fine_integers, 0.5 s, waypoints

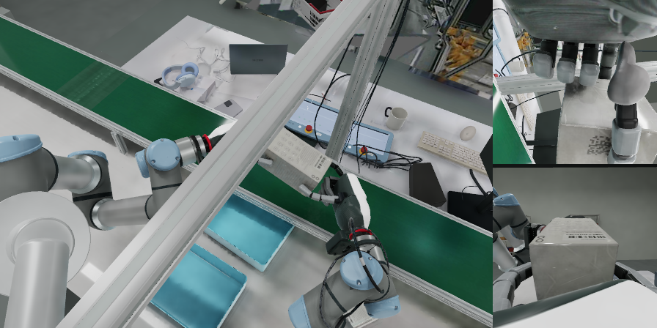R 575 34 463, -1 97 23, 100 1 -1, 100, tips -28 59 215, -29 181 214, -33 93 138, -54 91 136, -77 93 132. L 569 163 492, 3 -100 0, 100 3 0, 90, tips 5 73 206, 4 184 204, 21 107 131, 41 110 127, 63 116 119. Camera 19 -113 1278, 48 33 -82, 56 -83 0
57504,3379,46270,-10344,-10310,-12927,10024,-2809,5880,21510,-2946,18076,21422,-3330,9295,13806,-5408,9072,13634,-7701,9320,13196,56919,16266,49229,11833,12249,-11850,8976,540,7334,20609,448,18430,20450,2077,10677,13056,4122,10968,12656,6279,11594,11899

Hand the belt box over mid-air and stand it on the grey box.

57534,3646,46342,-10302,-10460,-12862,10170,-2810,5963,21512,-2943,18052,21425,-3329,9297,13796,-5407,9073,13622,-7698,9321,13183,56910,16257,49206,11833,12234,-11860,4418,538,7325,20610,456,18364,20453,2073,10677,13036,4125,10968,12669,6278,11595,11896
